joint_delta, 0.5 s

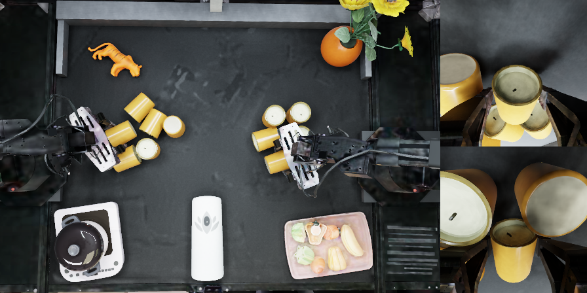R joints -7 0 47 8 37 150, 15 -175 18, -8 13 -99, -94 -34 3, 48. L joints 14 -15 64 9 26 156, 73 248 31, 14 -24 -96, 85 52 0, 50. Camera -9 6 856, 7 -3 -100, 0 -100 3

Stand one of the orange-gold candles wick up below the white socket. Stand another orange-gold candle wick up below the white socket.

R500500500500500500456 L498492510490498510458
